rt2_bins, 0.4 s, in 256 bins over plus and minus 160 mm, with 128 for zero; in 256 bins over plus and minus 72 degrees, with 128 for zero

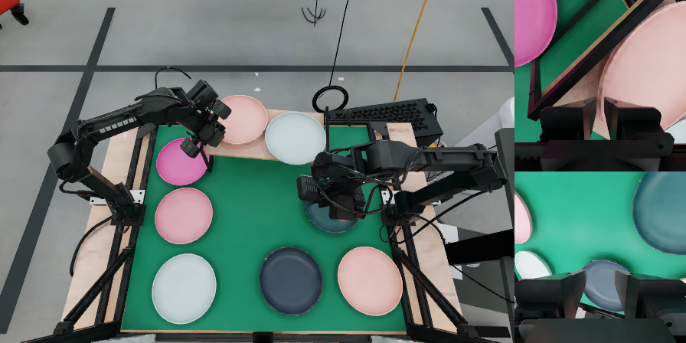R -26 -144 213, -15 38 -91, -3 -92 -38, 31. L 208 148 178, 16 -38 -91, 68 -63 38, 8. Camera -238 11 906, 41 1 -91, 1 -100 -1

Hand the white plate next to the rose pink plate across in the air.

0 128 130 123 128 129 130 158 127 129 133 128 128 127 185
